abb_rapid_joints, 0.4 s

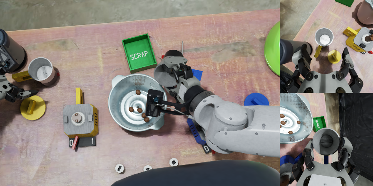R joints -13 -41 -20 -115 -78 17 39, 442 -76 197, 73 41 -55, 65 -14 75, 83. L joints 14 -32 22 -63 31 -36 12, 483 341 129, 40 -58 -71, -82 -57 0, 103. Camera 194 27 1082, 22 -2 -98, -9 -100 0
T_ROB_R: MoveAbsJ [-13.2,-40.7,-20.4,-114.9,-78.0,17.4,38.5], vmax, fine, tool0;
T_ROB_R: g_MoveTo 82.5;
T_ROB_L: MoveAbsJ [13.8,-32.4,21.5,-63.3,31.3,-35.6,11.5], vmax, fine, tool0;
T_ROB_L: g_MoveTo 103.0;

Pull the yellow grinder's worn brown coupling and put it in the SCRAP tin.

T_ROB_R: MoveAbsJ [-11.7,-30.1,-16.5,-112.3,-63.3,8.0,23.4], vmax, fine, tool0;
T_ROB_R: g_MoveTo 41.4;
T_ROB_L: MoveAbsJ [10.9,-29.4,22.2,-70.4,35.3,-35.6,8.8], vmax, fine, tool0;
T_ROB_L: g_MoveTo 104.1;
